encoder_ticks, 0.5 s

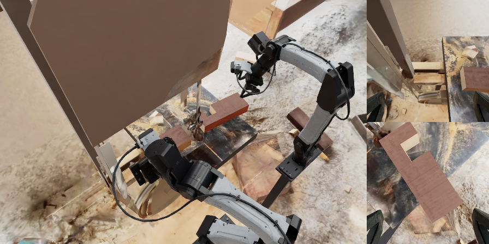R joints -6 91 83 -66 -22 -51, 343 -223 181, 29 34 -89, 75 -67 -1, 98. L joints 19 51 64 -49 15 10, 269 297 297, 83 2 -56, 2 -100 0, 98. Camera -105 465 1015, 45 -37 -81, -64 -77 0
1976,3082,2988,1298,1799,1467,98,2262,2624,2780,1493,2216,2162,98

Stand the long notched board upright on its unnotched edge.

2015,3243,3018,1323,1725,1194,98,2262,2624,2780,1493,2216,2162,98
